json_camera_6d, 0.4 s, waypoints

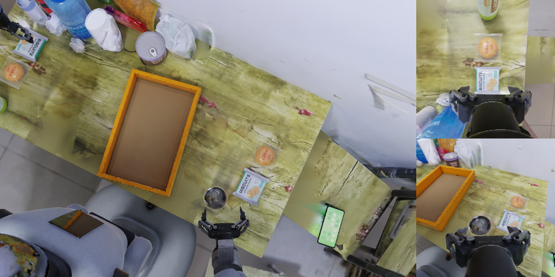R 45 210 1246, -1 -56 83, 100 -3 -1, 102. L -628 -339 1354, 0 15 99, -90 -43 7, 101. Camera 1383, 0 -15 -99
{"right": {"position": [0.045, 0.210, 1.246], "rotation": [-0.026, -0.828, -0.560, 1.000, -0.026, -0.008], "gripper": 0.102}, "left": {"position": [-0.628, -0.339, 1.354], "rotation": [-0.438, 0.889, -0.133, -0.899, -0.432, 0.070], "gripper": 0.101}}

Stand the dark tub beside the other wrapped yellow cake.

{"right": {"position": [0.028, 0.241, 1.248], "rotation": [-0.047, -0.803, -0.594, 0.998, -0.065, 0.010], "gripper": 0.102}, "left": {"position": [-0.628, -0.339, 1.354], "rotation": [-0.437, 0.889, -0.133, -0.899, -0.432, 0.070], "gripper": 0.102}}
